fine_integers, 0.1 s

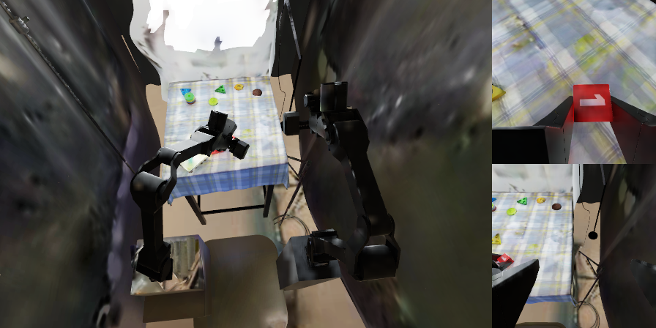R 350 -243 288, 75 1 -66, 2 -100 0, 86. L 453 -3 45, 51 -38 -77, -61 -80 0, 25. Camera -117 -20 872, 49 -3 -87, -9 -100 -1
35025,-24287,28823,-28576,-307,-12956,8600,45323,-289,4497,26266,-8887,9434,2455

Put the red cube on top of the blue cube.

35028,-24285,28852,-28568,-307,-12969,8600,45349,-281,5217,26279,-8888,9409,0
